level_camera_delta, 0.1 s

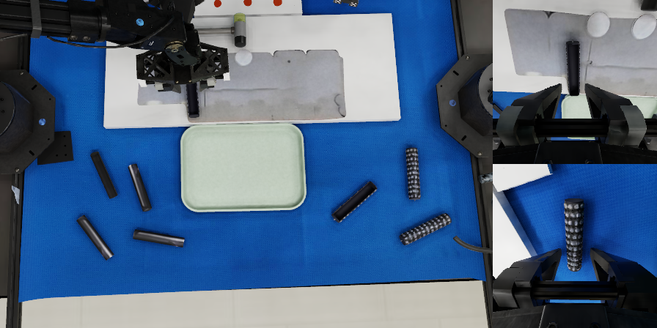R 204 911 539, 1 100 -2, 22 1 98, 42. L -105 844 307, 0 100 -1, 100 0 8, 33. Camera 925, 0 98 19, 100 0 0

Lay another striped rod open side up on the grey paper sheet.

R500500500500500500501 L501499499499499499501
